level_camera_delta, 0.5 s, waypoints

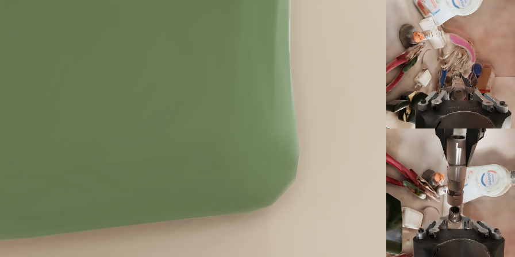R -50 1007 284, -80 53 -28, -55 -83 2, 26. L 28 953 205, -64 44 63, -21 -89 41, 26. Camera 1142, 0 97 24, 100 0 0

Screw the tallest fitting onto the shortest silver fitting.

R500500500500500500475 L488507509500499500474
